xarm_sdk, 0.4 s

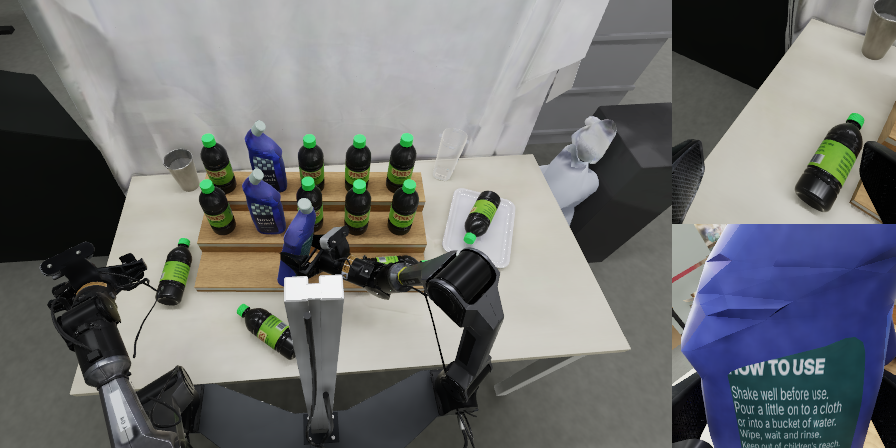R 305 38 189, 52 84 -16, 74 -54 -40, 85. L 212 417 293, 68 41 -61, 49 -87 -3, 90. Camera -159 -22 976, 56 -4 -83, -6 -100 0
right.set_servo_cartesian([305.3, 38.3, 189.3, -112.0, -64.1, -11.9])
right.set_gripper_position(727)
left.set_servo_cartesian([212.0, 417.0, 293.3, -177.0, -52.5, 27.3])
left.set_gripper_position(767)

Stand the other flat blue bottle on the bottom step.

right.set_servo_cartesian([314.3, 110.2, 192.5, -111.9, -81.4, 4.6])
right.set_gripper_position(490)
left.set_servo_cartesian([212.0, 416.9, 293.1, -177.0, -52.4, 27.2])
left.set_gripper_position(764)
